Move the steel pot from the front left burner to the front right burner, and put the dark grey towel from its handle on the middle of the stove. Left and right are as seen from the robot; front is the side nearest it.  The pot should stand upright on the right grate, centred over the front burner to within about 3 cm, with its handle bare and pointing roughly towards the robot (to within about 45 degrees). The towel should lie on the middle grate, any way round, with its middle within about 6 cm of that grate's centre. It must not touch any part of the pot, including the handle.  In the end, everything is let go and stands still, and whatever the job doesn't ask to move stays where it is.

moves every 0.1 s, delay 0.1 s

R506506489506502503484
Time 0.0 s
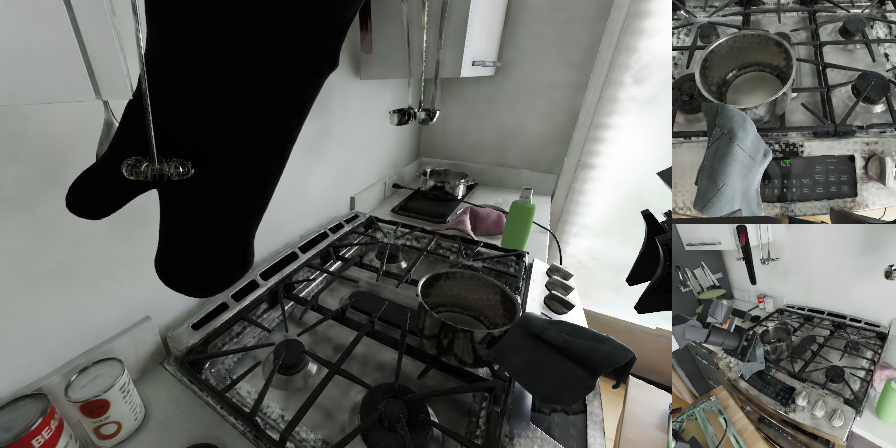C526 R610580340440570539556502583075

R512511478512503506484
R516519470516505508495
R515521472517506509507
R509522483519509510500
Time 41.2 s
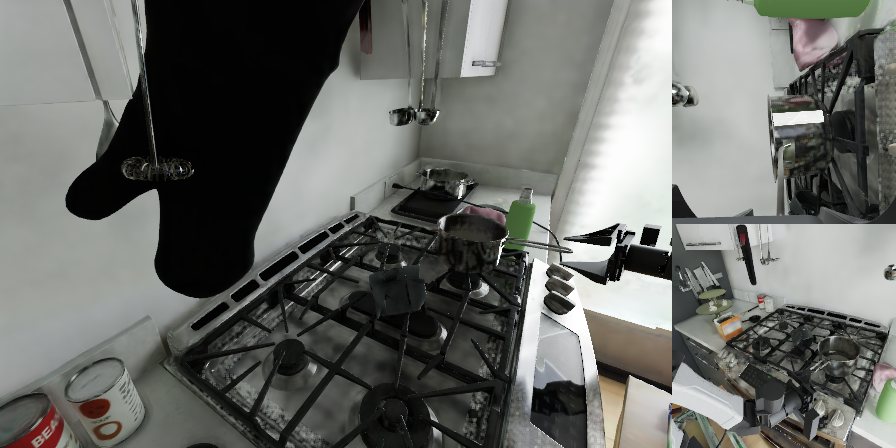C526 R623592393436513576507599489057

R515497485
R513498487
R510499488
R509500489
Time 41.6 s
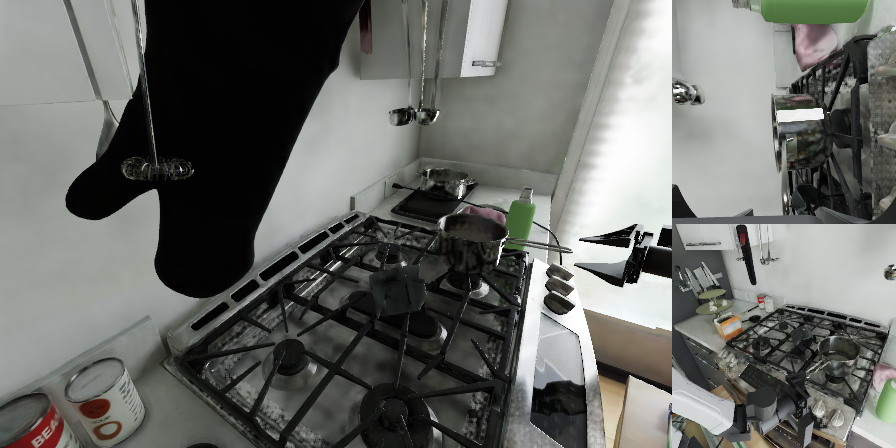C526 R628591390436512576507599490057

R509501490
R509501490
R509502490
R507503492
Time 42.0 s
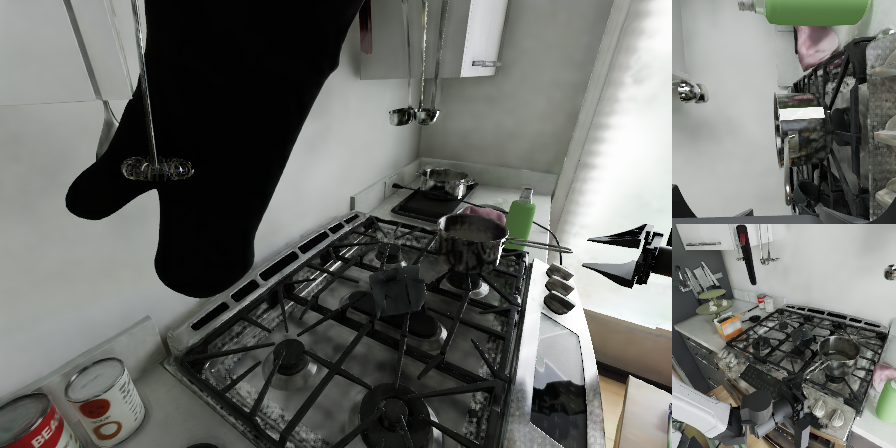C526 R630590388436511576506599491057

R504504494
R502506495
R502506495
R502506496
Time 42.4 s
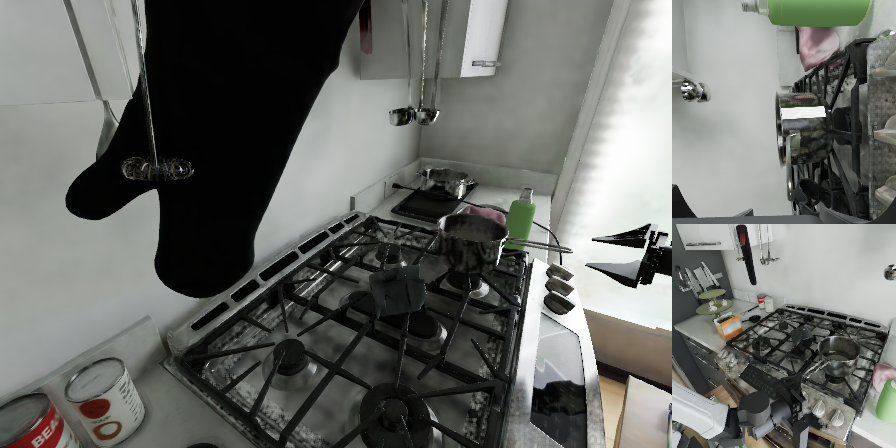C526 R631589387435510576506599492057

R502505496
R502504497
R502503498
R501502499
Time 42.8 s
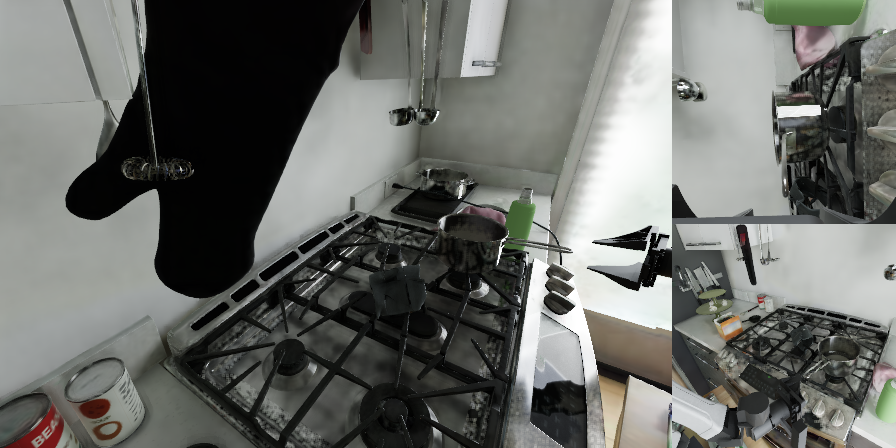C526 R631590386435512575507599491057

hold
hold
hold
hold
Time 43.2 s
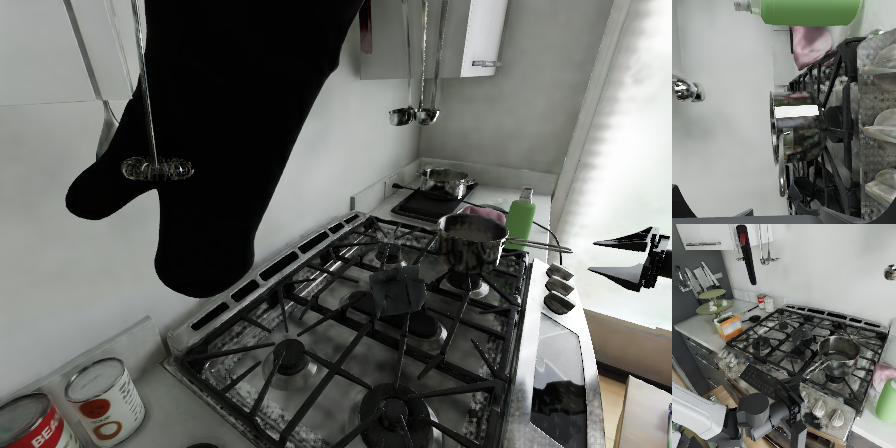C526 R632591386436513575508599490057

hold
hold
hold
hold
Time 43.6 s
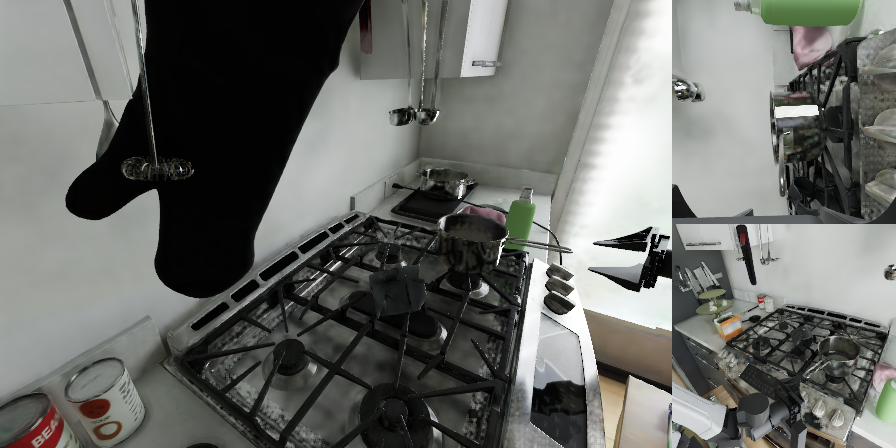C526 R632591386436513575508599490057

hold
hold
hold
hold
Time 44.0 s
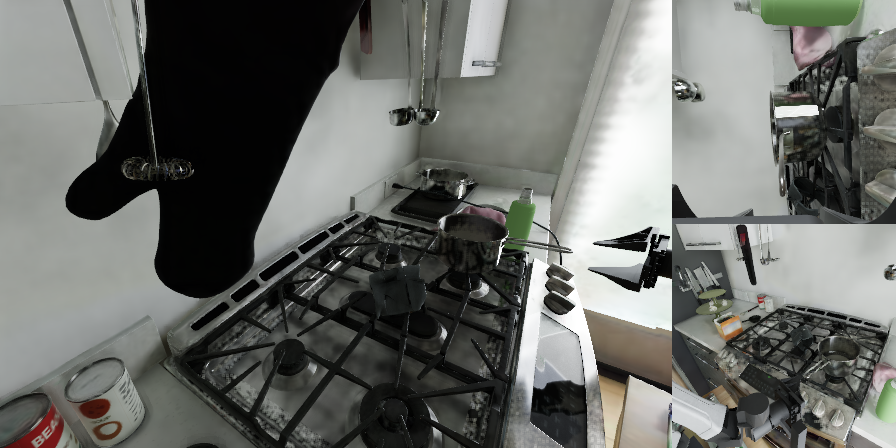C526 R632591386436513575508599490057

hold
hold
hold
hold
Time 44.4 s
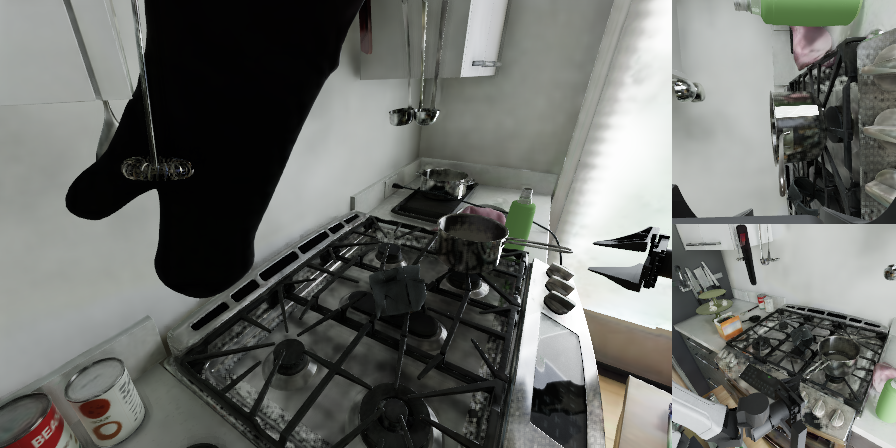C526 R632591386436513575508599490057

done
